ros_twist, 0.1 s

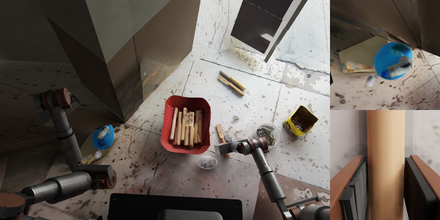R 440 -256 19, 29 9 -95, 28 -96 0, 22. L 451 452 334, 24 0 -97, 64 -75 15, 72. Camera 35 48 1477, 37 1 -93, 5 -100 1

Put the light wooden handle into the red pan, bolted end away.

right_twist: {linear: {x: -0.010, y: -0.005, z: 0.091}, angular: {x: 0.00, y: 0.00, z: 0.00}}
right_gripper: {position: 0.000}
left_twist: {linear: {x: 0.000, y: 0.000, z: 0.000}, angular: {x: 0.00, y: 0.00, z: 0.00}}
left_gripper: {position: 0.072}
